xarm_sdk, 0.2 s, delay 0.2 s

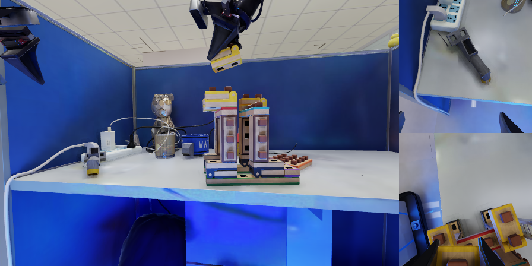R 363 -55 273, 11 52 -85, 96 -28 -5, 31. L 292 318 216, 76 -5 -65, -7 -100 0, 77. Camera -54 -23 124, 100 1 -4, 1 -100 -1
right.set_servo_cartesian([362.8, -54.6, 272.7, -176.6, -32.0, 72.0])
right.set_gripper_position(302)
left.set_servo_cartesian([291.8, 318.1, 215.9, 180.0, -49.5, -4.0])
left.set_gripper_position(742)

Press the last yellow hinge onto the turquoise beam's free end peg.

right.set_servo_cartesian([340.5, -98.7, 268.5, -177.7, -40.0, 85.7])
right.set_gripper_position(170)
left.set_servo_cartesian([291.6, 318.2, 216.0, 180.0, -49.5, -4.0])
left.set_gripper_position(752)
